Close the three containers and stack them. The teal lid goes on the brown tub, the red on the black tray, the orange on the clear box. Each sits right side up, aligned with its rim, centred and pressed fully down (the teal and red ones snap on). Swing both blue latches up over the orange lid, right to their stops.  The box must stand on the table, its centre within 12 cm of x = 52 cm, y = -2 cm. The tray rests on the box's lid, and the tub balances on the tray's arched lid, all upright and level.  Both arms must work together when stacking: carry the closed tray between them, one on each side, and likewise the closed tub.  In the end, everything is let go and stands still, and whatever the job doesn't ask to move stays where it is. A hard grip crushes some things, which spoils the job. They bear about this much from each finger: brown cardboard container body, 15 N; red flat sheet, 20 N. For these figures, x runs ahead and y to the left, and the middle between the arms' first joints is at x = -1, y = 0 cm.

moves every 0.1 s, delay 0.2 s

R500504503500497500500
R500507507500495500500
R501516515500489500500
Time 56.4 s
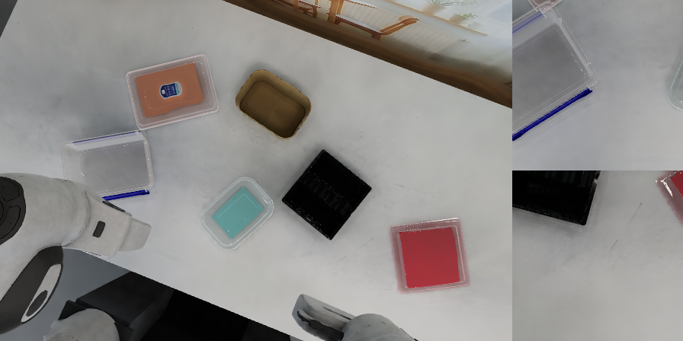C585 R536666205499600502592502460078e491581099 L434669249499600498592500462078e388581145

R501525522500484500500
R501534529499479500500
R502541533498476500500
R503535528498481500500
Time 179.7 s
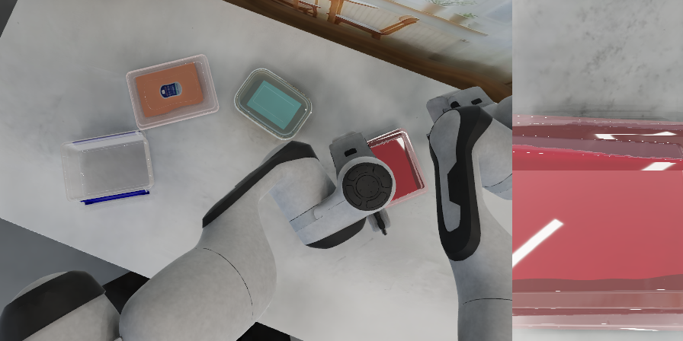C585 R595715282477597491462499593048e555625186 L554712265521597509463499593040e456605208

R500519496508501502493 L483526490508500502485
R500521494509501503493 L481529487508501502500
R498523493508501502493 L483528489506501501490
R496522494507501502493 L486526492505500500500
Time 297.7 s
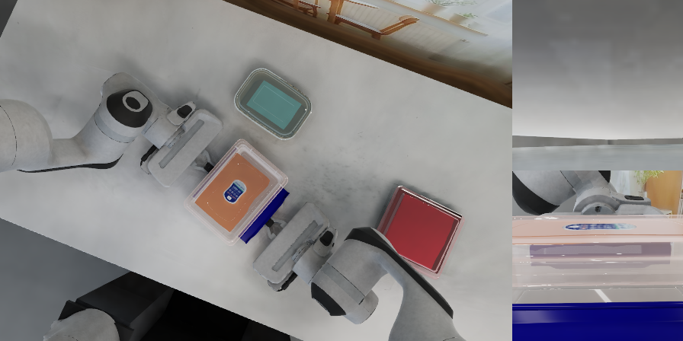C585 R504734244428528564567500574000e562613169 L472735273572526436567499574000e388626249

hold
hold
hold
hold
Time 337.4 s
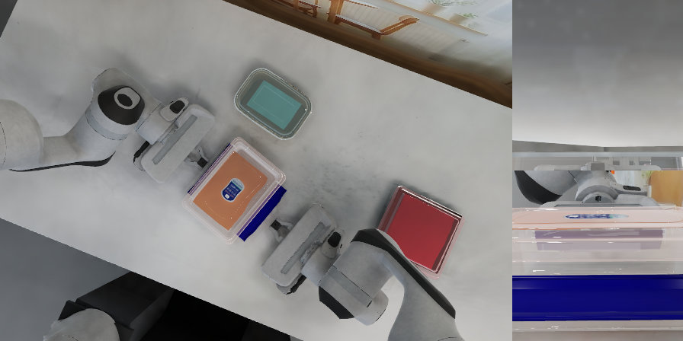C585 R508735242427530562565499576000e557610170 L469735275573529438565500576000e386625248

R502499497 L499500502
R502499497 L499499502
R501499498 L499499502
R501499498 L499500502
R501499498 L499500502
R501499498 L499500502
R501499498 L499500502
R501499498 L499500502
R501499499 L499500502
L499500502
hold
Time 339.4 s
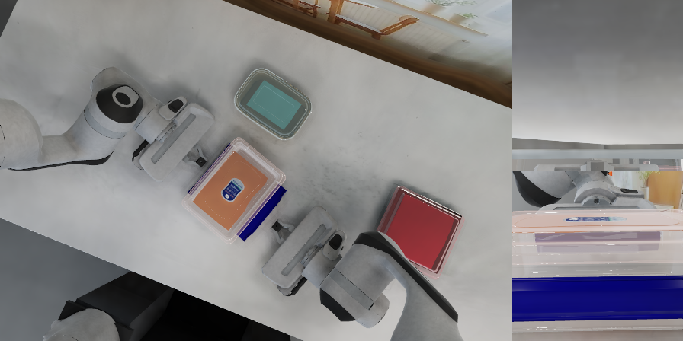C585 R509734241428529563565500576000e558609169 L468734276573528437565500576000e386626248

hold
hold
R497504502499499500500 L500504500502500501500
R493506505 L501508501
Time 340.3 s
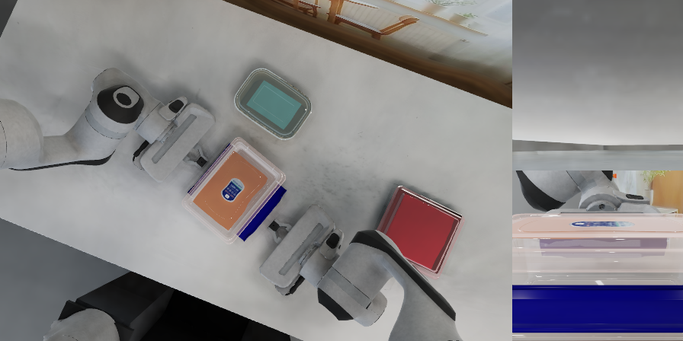C585 R506734242426529561564499577000e558610170 L468736276573528438565500576000e386627249

R493512514 L506507497503501502500
R494511514498502499500 L506507497503501502500
R494511514498502499500 L506506497503500502500
R493511515498502499500 L506507497503500502500
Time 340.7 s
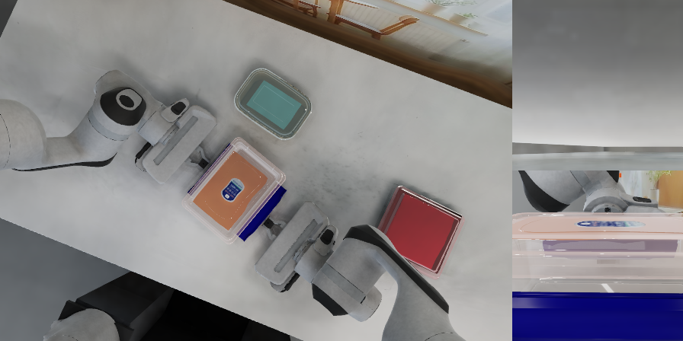C585 R503734243426529561563499578000e557611172 L469737275573528437565501576000e386628249

R492511515498502499500 L507506496503500502500
R492511514498502498500 L506506496503500501500
R494511512498502498500 L506505496
R496510510498502499500 L504505497
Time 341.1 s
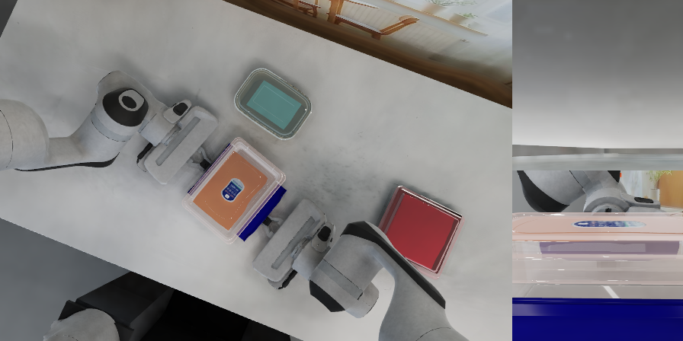C585 R502735245426529560563499578000e557611173 L470738275572528437566501576000e386628250

R498510509498502499500 L504504497
R499510509498503499500 L503504498503500501500
R499510509498503499500 L503504498503500501500
R499510508498503499500 L503504498503500501500
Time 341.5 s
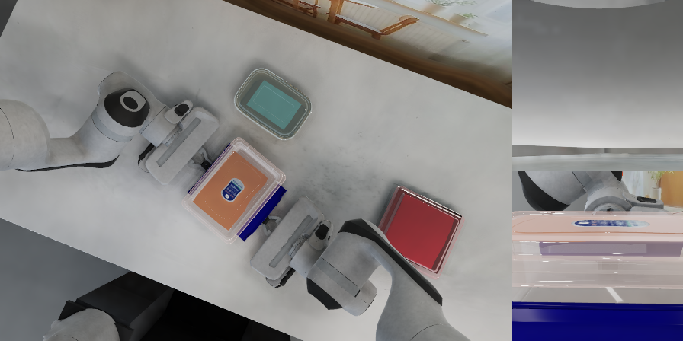C585 R501735246426529560563499578000e556612174 L470738274572528437566501575000e387628250

R499510508 L503504498503500501500
R499510508 L503504498503500501500
R499509508 L503503497
R499509508 L502502497
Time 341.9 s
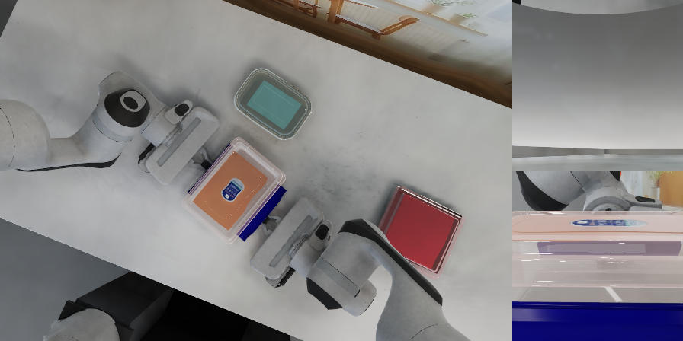C585 R501735246426529560563499578000e557612174 L471738275572529437565500576000e387628250

R498508507 L501501497
R498507506 L499500498
R499507506 L499500498
R499506505 L499500498
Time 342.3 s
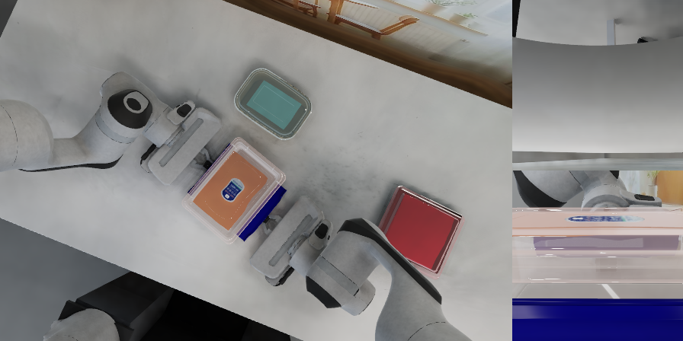C585 R501736247427530561564499577000e557612174 L471739274572530437566500575000e388628250

R499504503 L499500498
R500503502 L499500498
R501502501 L499500498
R501502501 L499500498
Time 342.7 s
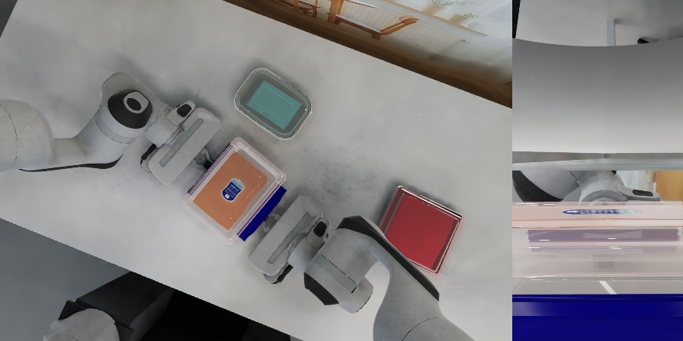C585 R501737247427531561564499577000e557613175 L471739274572530437566500575000e388628250

R501502501 L499500498
R501502501 L499500498
R501502501 L499500498
R501502501 L499500498
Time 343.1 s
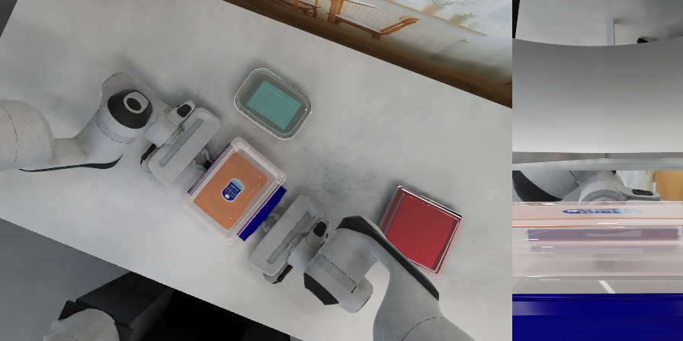C585 R501737248427531561564499577000e557613175 L471739274572530437566499575000e387628250

L499500498
L499500498
L499500498
L499500498
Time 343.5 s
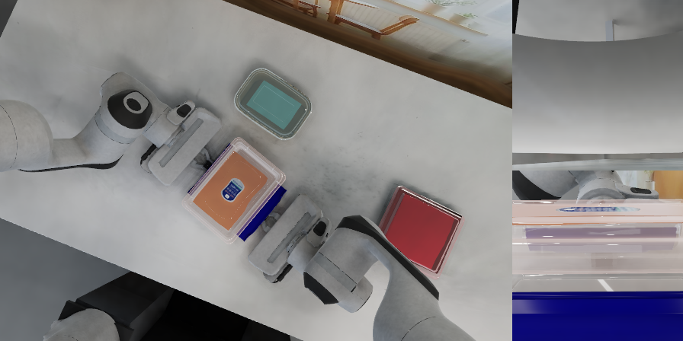C585 R501737248427531562565499576000e557614175 L471739274572531438566499575000e387628250

L499500498
L499500498
hold
hold
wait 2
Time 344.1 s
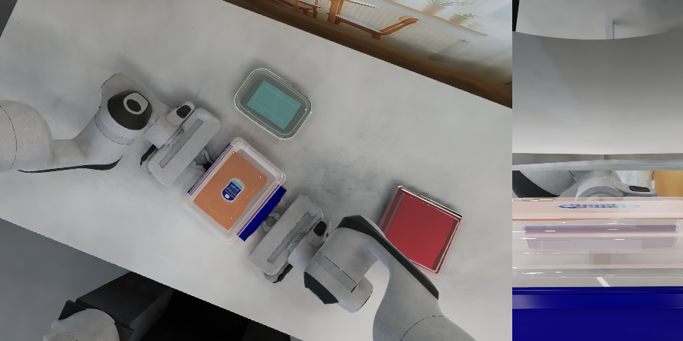C585 R501738248428531562565499576000e556614176 L471739274572531438565499576000e387628250

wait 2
R498499502 L501500499
R496499503 L503499497
R494499505 L505499495
R493500506 L507499495
R493500506 L509499495
R493500506 L510499495
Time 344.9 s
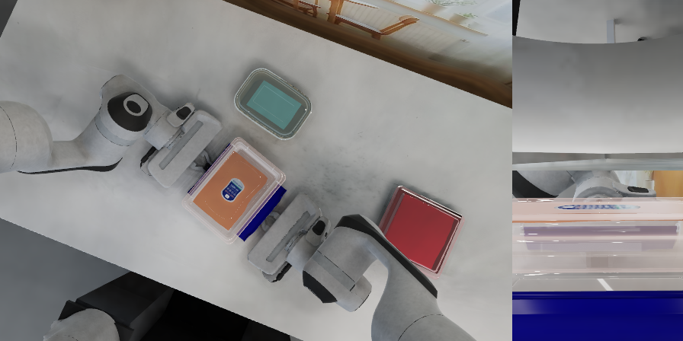C585 R500737249428531562565499576000e556614176 L471739272572530438566499575000e387627249

R493500506 L512499495
R493500507 L513499495
R493501507 L513499496
R493501507 L514499497
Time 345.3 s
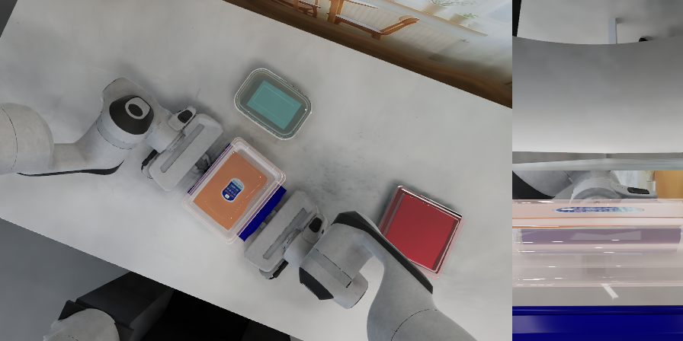C585 R498737250427531562565499576000e555614178 L472739270572530437566500575000e387627249

R494500505 L512499499
R496500503 L511499500
R497499502500500500500 L510498501
R498499502501500501500 L510497502499499499500
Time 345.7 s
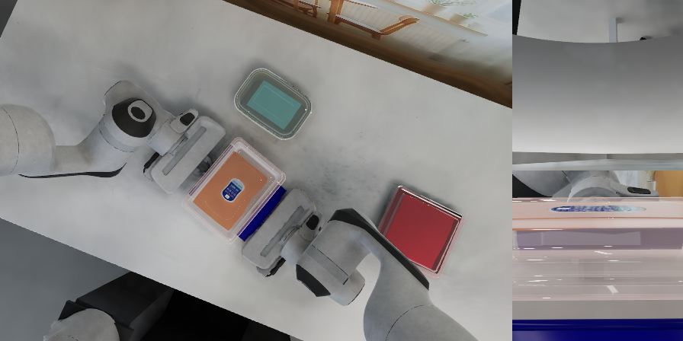C585 R497738251427531562565499576000e554615179 L473739269572531437566500575000e388627249

R498498501 L509496502
R498497501502500502500 L509496502498499498500
R499496501502500503500 L508494502498500497500
R499495500503500503500 L508493503497500497500
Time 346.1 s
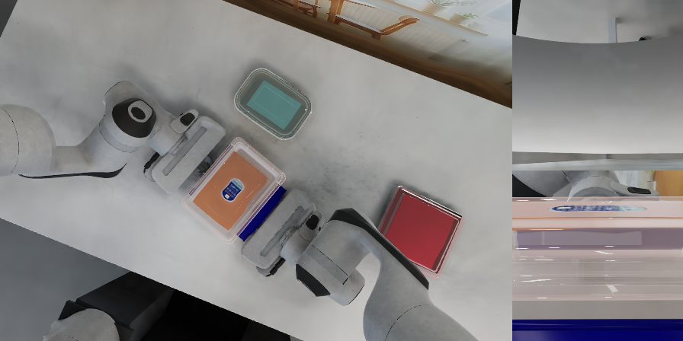C585 R497738251428531562565499576000e554615179 L474739269572530438565500576000e388627249

R500493500503499504500 L506490504497500496500
R501491499504499505500 L505488504497500496500
R500491499503499505500 L505488505497500496500
R499492498503499504500 L505488505497500496500
R498493498503499504500 L504489505497500496500
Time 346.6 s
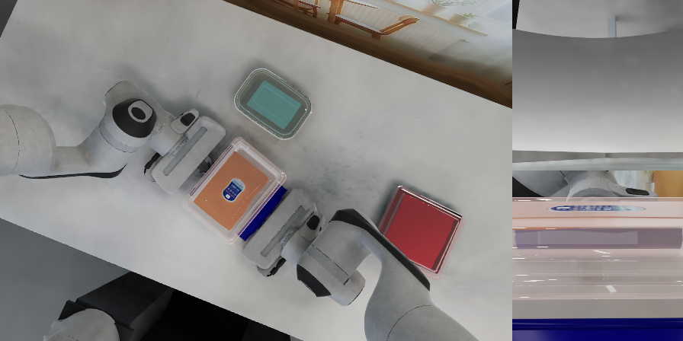C585 R498737251428530563565499576000e555615178 L474739269572530438565500576000e388627249

R497493498503498504500 L504489505497500496500
R497493498503498504500 L504490505497500496500
R497493498503498503500 L504490505497500496500
R497493498503498503500 L504490505497500496500
R497492498503498503500 L504490505497500496500
R497492498503498503500 L504490505497500496500
R497492498502498503500 L503491506498500497500
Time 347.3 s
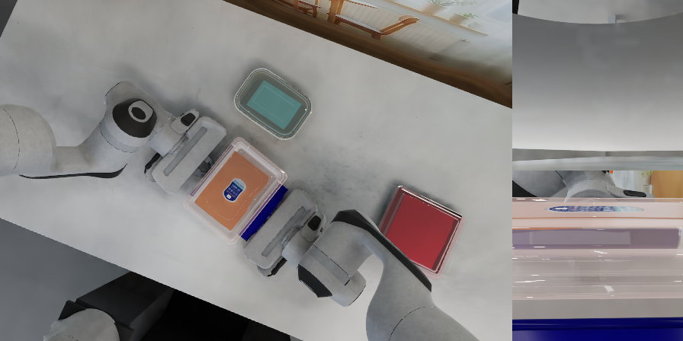C585 R498737251428529563566499576000e555615178 L474738269572529437565500576000e388627249

R497492498502498503500 L503494506
R497492498502498503500 L502498505
R497492498502498503500 L501500504
R497492498502498503500 L501500503
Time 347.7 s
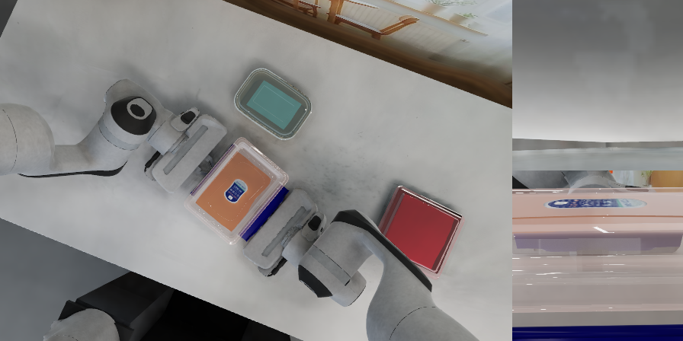C585 R498737251428529563566499576000e555615178 L475736270573526437566499575000e387627249

R497493498502498503500 L501501503
R497494498501499503500 L501501503
R497496498 L501502502
R497497498 L501502502
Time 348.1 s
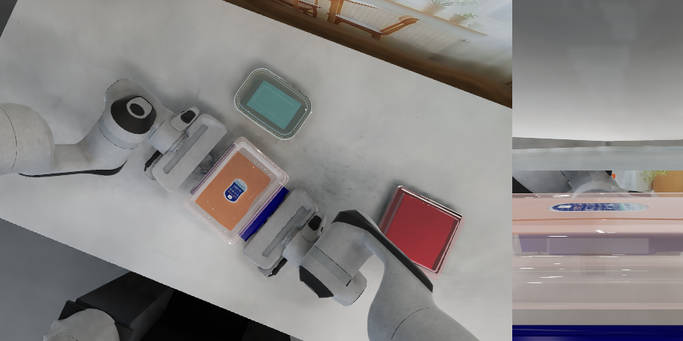C585 R498736251427527563565498576000e556615178 L475735270573526437566499575000e387627249

R497498498 L501502502
R497498498 L501502503
R498498499 L501502503
R498499499 L501501502
L501501502
